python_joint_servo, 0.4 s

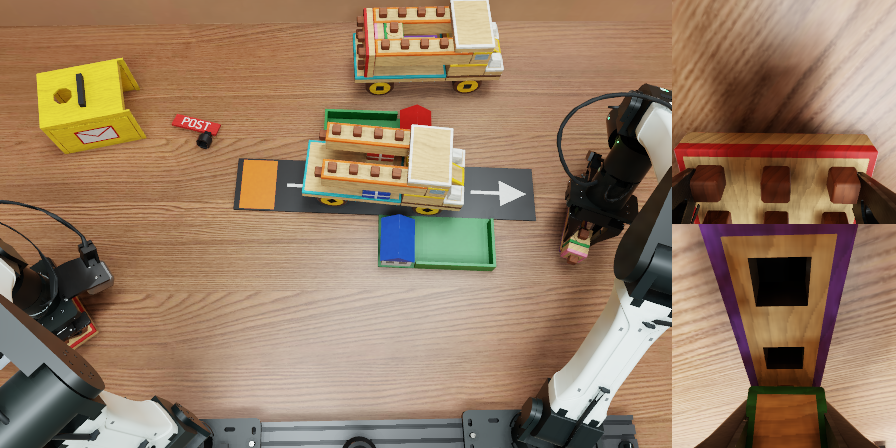R joints -20 128 96 -85 0 2, 294 -358 49, -41 16 -90, -38 -92 1, 31. L joints 46 101 57 -47 -1 99, 201 452 30, -1 0 -100, -81 -59 1, 77. Camera 18 44 908, 34 -2 -94, -3 -100 1
right.servo_j([-0.341, 2.241, 1.681, -1.480, 0.003, 0.043])
right.gripper.move(0.031)
left.servo_j([0.795, 1.756, 1.000, -0.825, -0.013, 1.726])
left.gripper.move(0.077)

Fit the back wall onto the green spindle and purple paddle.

right.servo_j([-0.343, 2.116, 1.612, -1.503, -0.197, 0.227])
right.gripper.move(0.018)
left.servo_j([0.774, 1.646, 1.040, -0.999, 0.126, 1.768])
left.gripper.move(0.063)
